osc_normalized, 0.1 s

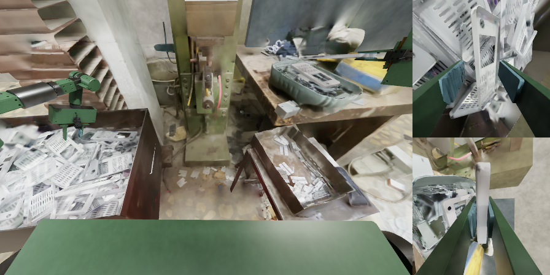R 647 -516 1073, 84 45 -32, 35 1 94, 11. L 575 652 742, -46 37 -80, -68 44 59, 50. Base. Head 0 50. Camera 138 0 1259, 64 1 -77, 1 -100 0

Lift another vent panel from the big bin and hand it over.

[0.123, -0.050, -0.003, -0.068, -0.047, -0.035, 1.00, 0.000, 0.000, 0.000, 0.000, 0.000, 0.000, -0.16, 0.000, 0.000, 0.000, 0.000, 0.000]
